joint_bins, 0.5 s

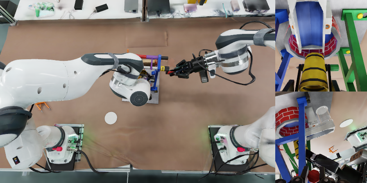R joints 62 -11 -34 -150 85 131 67, 340 -148 234, -8 88 -47, -94 9 33, 18. L joints -60 14 -2 -125 70 145 66, 366 13 163, 65 -6 -76, 10 99 1, 56. Camera -10 28 930, 33 2 -94, 0 -100 -3

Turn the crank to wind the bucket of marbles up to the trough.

128 128 128 128 128 128 128 0 128 138 130 131 138 131 117 48
